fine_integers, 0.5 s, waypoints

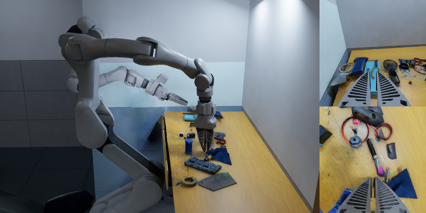R 587 -153 21, 6 -2 -100, 93 -35 6, 9. L 467 256 101, 91 -1 -42, -1 -100 1, 17. Camera 539 -1766 817, -10 93 -34, 99 11 0
58678,-15331,2071,25446,17584,645,888,46693,25620,10133,26391,-86,16859,1700

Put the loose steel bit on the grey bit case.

58899,-15508,1471,25331,17611,667,915,46691,25616,10129,26382,-93,16911,1742
